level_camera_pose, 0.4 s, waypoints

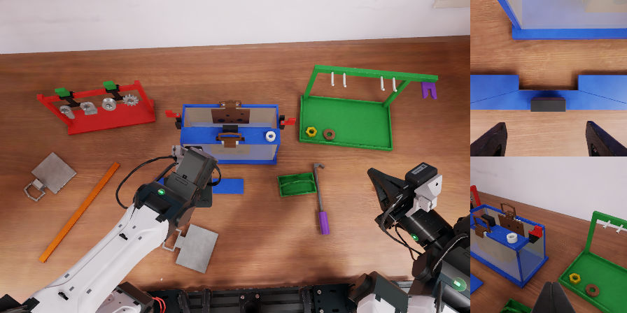R 258 544 170, -52 20 83, 85 -1 53, 0. L -102 706 193, 0 91 42, 100 -1 0, 53. Camera 797, 0 94 35, 100 0 0
R564636292448520583585499553000 L474676298500591542600499500053

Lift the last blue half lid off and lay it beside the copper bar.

L486649314506592538600495498063
